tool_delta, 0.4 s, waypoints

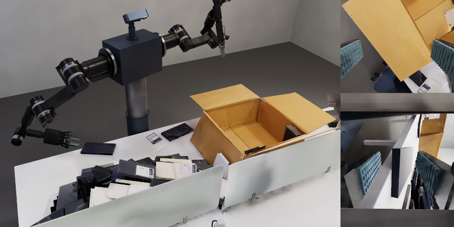R -590 1317 1605, 96 28 4, 28 -96 0, 48. L 341 864 1923, 20 96 -22, -17 -19 -97, 84. Camera 1344, 0 56 83, 100 0 0

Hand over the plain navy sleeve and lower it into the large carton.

R499501556499499499502 L500500500
